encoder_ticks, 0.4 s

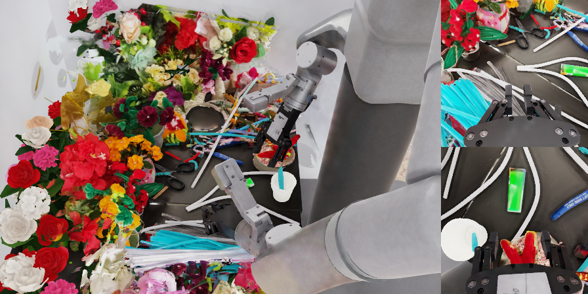R joints -37 4 -20 -104 -18 35 17, 208 -33 67, 41 40 -82, 56 -82 -12, 55. L joints -42 62 111 -87 -51 -30 -2, 325 187 131, 53 -69 -49, -80 -60 0, 15. Camera 284 760 903, 3 -70 -72, -100 -5 1
1632,2090,1820,861,1847,2443,2242,55,1570,2751,3311,1062,1473,1702,2026,15

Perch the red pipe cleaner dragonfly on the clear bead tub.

1631,2093,1818,842,1844,2462,2246,56,1570,2751,3311,1062,1473,1702,2026,14
